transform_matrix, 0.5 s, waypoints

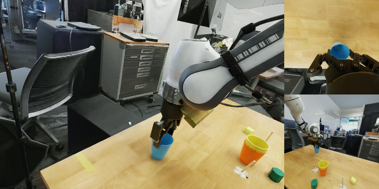R 672 161 72, 0 0 -100, -23 97 0, 78. Camera 377 541 460, 69 -58 -44, -56 -81 18
matrix: -0.973 -0.229 0.001 0.672 -0.229 0.973 -0.001 0.161 -0.001 -0.002 -1.000 0.072; gripper: 0.078

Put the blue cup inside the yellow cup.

matrix: -0.977 -0.212 0.000 0.671 -0.212 0.977 -0.003 0.159 0.000 -0.003 -1.000 0.122; gripper: 0.038
